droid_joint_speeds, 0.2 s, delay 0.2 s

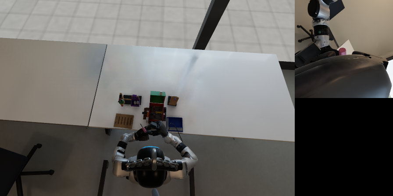R joints -18 -38 44 0 -15 -40 -35, 217 20 200, -19 98 -5, 46 13 88, 32, tips -30 62 135, -29 98 127, -56 38 53. L joints -15 18 -20 23 -75 54 -58, 221 39 187, 21 -3 98, 45 -88 -13, 12, tips 28 73 126, 28 92 123, 58 42 50. Camera 26 15 1137, 40 1 -92, 3 -100 0

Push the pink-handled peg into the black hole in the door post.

[-0.01, 0.10, 0.03, -0.04, -0.05, 0.13, 0.00, 0.70, 0.000, 0.000, 0.000, 0.000, 0.000, 0.000, 0.000, 0.000, 0.000, 0.00, 0.00, 0.00, 0.00, 0.00, 0.00, 0.00, 1.00, 0.000, 0.000, 0.000, 0.000, 0.000, 0.000, 0.000, 0.000, 0.000]
